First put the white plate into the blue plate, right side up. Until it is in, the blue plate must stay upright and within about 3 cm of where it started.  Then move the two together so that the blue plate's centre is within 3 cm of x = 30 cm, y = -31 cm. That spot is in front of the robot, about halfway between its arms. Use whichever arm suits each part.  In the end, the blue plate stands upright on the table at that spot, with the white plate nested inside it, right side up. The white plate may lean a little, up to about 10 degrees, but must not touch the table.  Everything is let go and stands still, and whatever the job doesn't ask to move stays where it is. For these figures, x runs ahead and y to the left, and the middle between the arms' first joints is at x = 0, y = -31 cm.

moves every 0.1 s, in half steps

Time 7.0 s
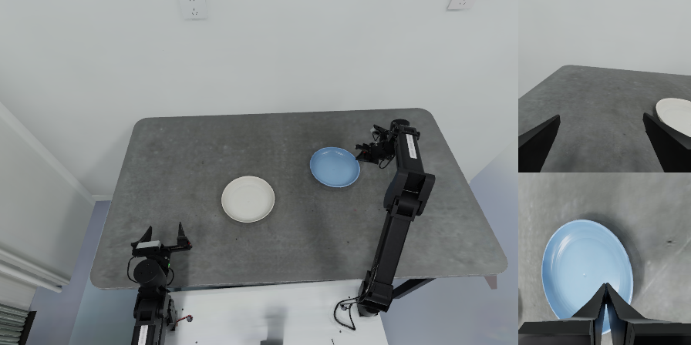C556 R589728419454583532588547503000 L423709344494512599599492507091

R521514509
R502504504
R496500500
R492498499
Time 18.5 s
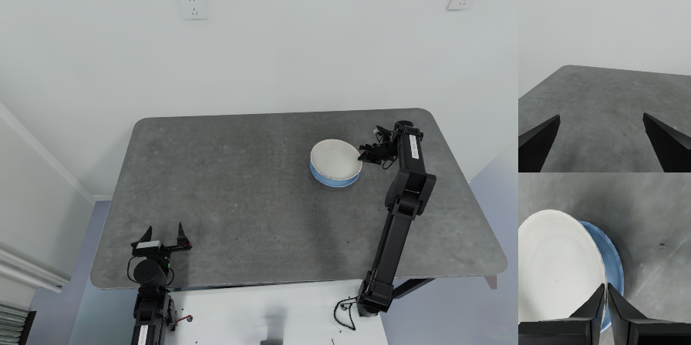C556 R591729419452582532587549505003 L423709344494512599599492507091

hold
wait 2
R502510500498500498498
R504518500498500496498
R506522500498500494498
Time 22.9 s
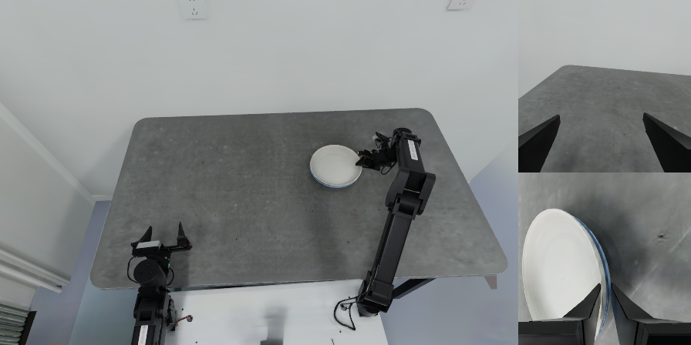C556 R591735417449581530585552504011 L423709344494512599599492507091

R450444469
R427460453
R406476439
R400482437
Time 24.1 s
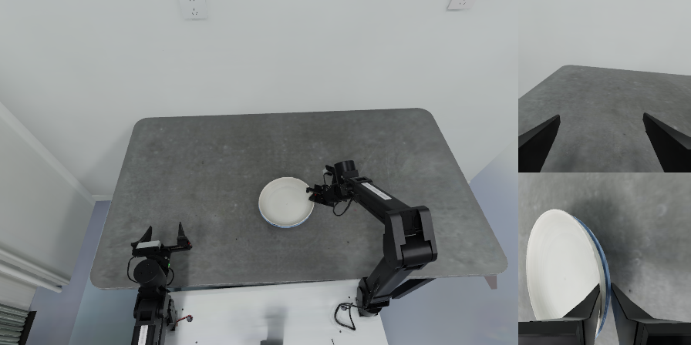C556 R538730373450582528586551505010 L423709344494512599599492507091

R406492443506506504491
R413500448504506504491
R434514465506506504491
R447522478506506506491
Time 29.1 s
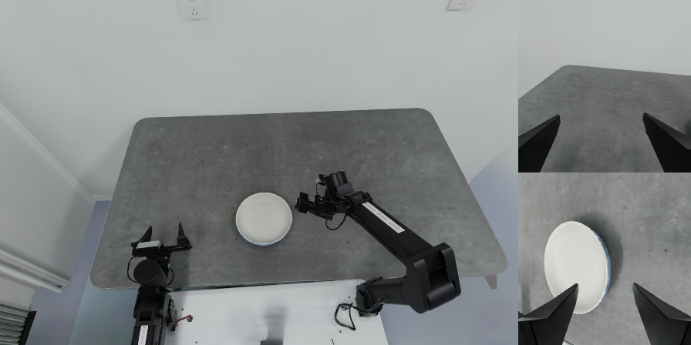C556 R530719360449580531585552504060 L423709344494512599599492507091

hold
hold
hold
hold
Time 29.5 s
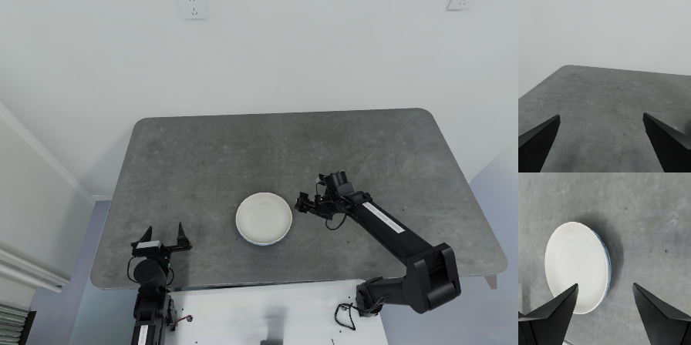C556 R530718360449580531585552504060 L423709344494512599599492507091

hold
hold
hold
hold
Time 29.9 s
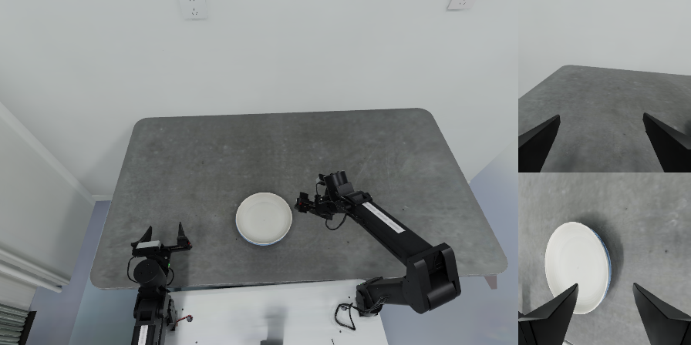C556 R530718360449580531585552504060 L423709344494512599599492507091

hold
hold
hold
hold
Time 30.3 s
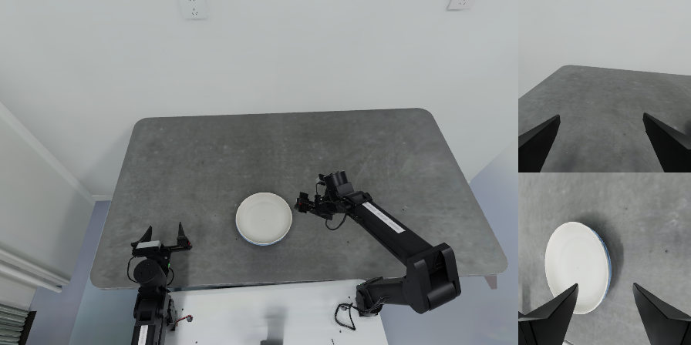C556 R530718360449580531585552504060 L423709344494512599599492507091

done
